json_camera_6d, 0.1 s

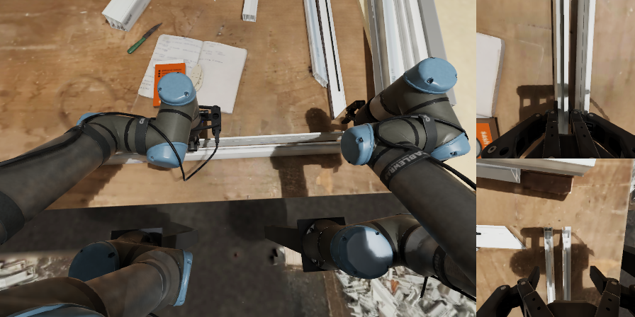R 356 -74 709, -3 28 96, 6 96 -28, 87. L -144 -62 749, -3 28 96, 7 96 -28, 18. Camera 728, 3 -29 -96
{"right": {"position": [0.356, -0.074, 0.709], "rotation": [0.998, -0.050, 0.050, 0.062, 0.958, -0.280], "gripper": 0.087}, "left": {"position": [-0.144, -0.062, 0.749], "rotation": [0.997, -0.059, 0.046, 0.069, 0.958, -0.279], "gripper": 0.018}}

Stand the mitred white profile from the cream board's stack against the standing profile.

{"right": {"position": [0.356, -0.074, 0.709], "rotation": [0.997, -0.050, 0.050, 0.062, 0.958, -0.280], "gripper": 0.088}, "left": {"position": [-0.144, -0.061, 0.747], "rotation": [0.997, -0.058, 0.046, 0.069, 0.958, -0.279], "gripper": 0.003}}
